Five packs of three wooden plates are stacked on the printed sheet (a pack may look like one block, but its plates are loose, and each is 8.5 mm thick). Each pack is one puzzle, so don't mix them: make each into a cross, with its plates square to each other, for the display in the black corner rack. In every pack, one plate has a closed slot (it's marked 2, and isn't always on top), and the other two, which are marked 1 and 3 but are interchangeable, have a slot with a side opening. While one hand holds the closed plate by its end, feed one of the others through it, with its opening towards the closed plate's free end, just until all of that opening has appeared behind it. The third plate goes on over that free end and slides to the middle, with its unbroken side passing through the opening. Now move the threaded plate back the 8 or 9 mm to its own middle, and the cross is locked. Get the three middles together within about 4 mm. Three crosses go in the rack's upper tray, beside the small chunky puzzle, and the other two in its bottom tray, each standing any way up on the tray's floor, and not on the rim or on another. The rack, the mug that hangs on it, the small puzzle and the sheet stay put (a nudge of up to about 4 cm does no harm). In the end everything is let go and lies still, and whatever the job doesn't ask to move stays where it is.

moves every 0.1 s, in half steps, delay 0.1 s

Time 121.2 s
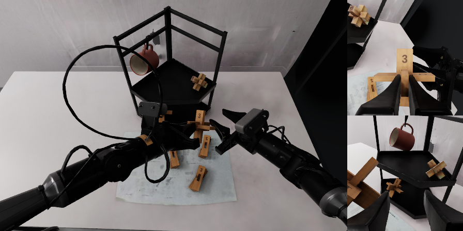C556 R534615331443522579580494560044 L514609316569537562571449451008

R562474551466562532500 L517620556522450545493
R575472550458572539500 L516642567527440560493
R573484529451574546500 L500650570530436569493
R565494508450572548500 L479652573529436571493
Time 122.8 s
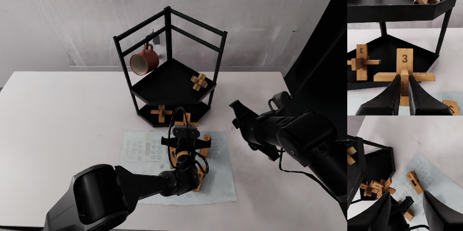C556 R547614317496583556559547434041 L512651342505532595600501494008

R504498498
hold
hold
hold
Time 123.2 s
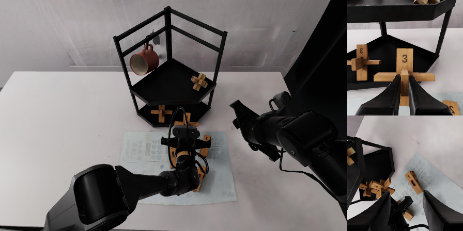C556 R548614317497583555559546434041 L512651342505532595600501494008

hold
L505504528
L511508558
L511508558497502501493
L508510566
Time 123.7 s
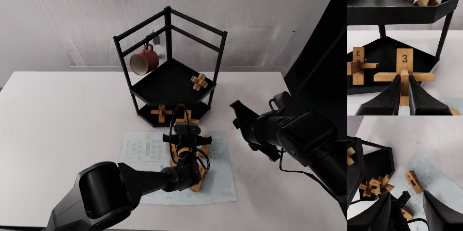C556 R548614317497583555559546434041 L513652348505531595600500495008

L509512572499506502493
L508512562499506502493
L504514557
L505516549
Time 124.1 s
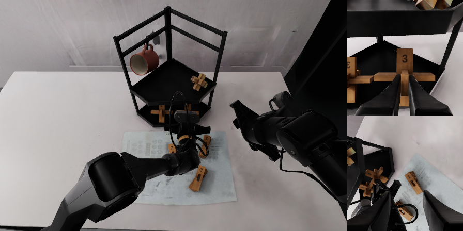C556 R548614317497583555559546434041 L513653358506531595600500494008

L502514546
L502512536
L503516524
L504520515
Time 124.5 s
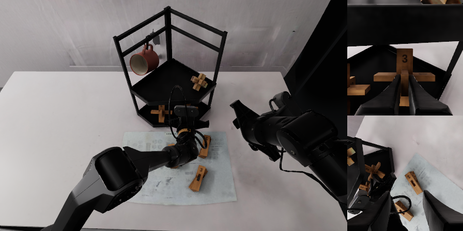C556 R548614317497583555559546434041 L513656365506531595600500493008

L504522508
L504520508
L503516507
L503516507
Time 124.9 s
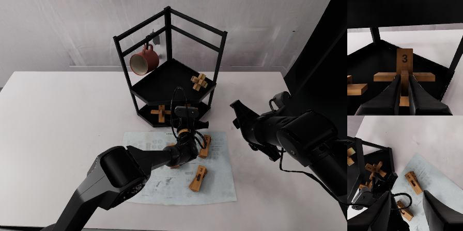C556 R548614317497583555559546434041 L514660366506532595600502493008

L502516504
L502512504
L501506503
hold
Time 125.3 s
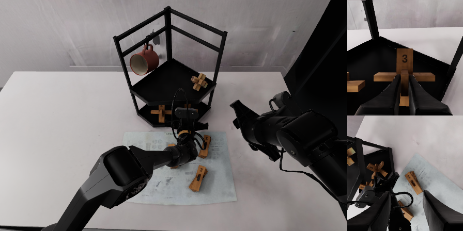C556 R548614317497583555559546434041 L514662366507532595600502492008

hold
hold
hold
L501500503500502500527
L502500501500502500527
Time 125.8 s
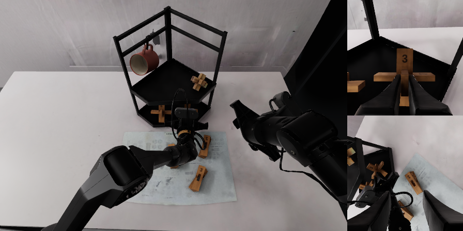C556 R548614317497583555559546434041 L514662366507532595600502492015

L502500501500502500519
hold
hold
hold
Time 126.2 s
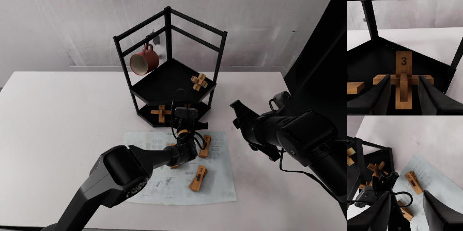C556 R548614317497583555559546434041 L514662367508532595600502491034

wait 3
L499496487
L497492476
L496474443500500500506
L494456418500498500506
L497430393501500498500
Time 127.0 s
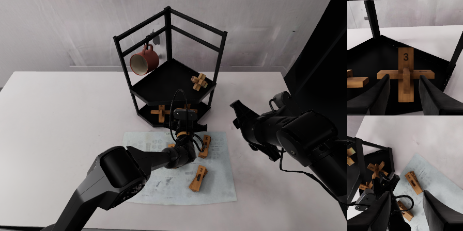C556 R548614317497583555559546434041 L513659360508533594600502491039

L495416382
L504426389491520482500
L515440398481540467500
L528476400463554462500
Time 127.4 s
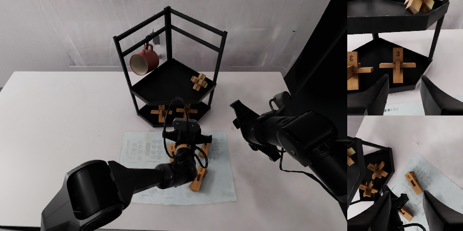C556 R548614317497583555559546434041 L514646342520535592598493481039

L537500394452562464500
L542520380440560478500
L541526368435558489500
L525530369437546510500
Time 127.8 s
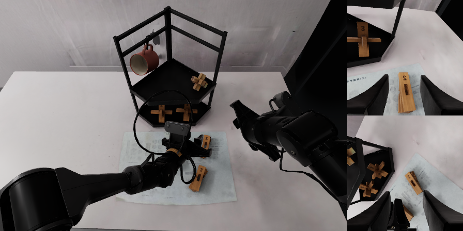C556 R548614317497583555559546434041 L521646324555553565584466457039

L506534375441536525500
L497532393457528534500
L487520430474512533500
L476520437482506546500
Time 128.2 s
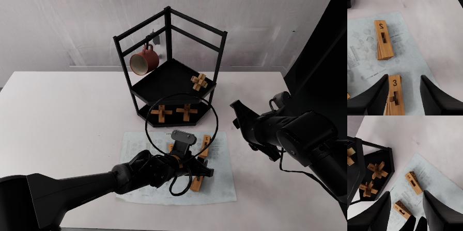C556 R548614317497583555559546434041 L521651308556574538581464453039

L480516435499504558500
L483514430510502566500
L487536452519498553500
L489562478521494536500
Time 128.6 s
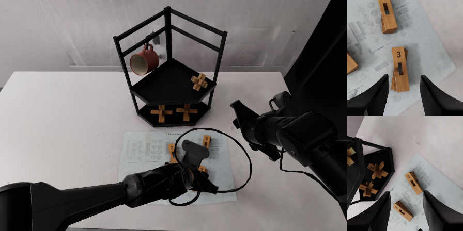C556 R548614317497583555559546434041 L519654296529588538586493450039

L494554491513494519500
L495532497506496509500
L493514495
L495510494
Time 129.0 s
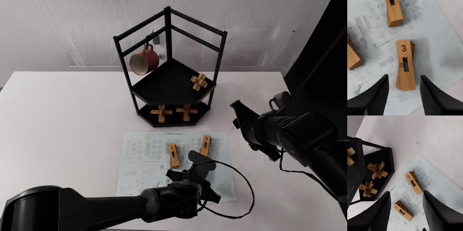C556 R548614317497583555559546434041 L519659296522587544588502453039

L495510494
L496510492
L495510494
L495508497
L497504498
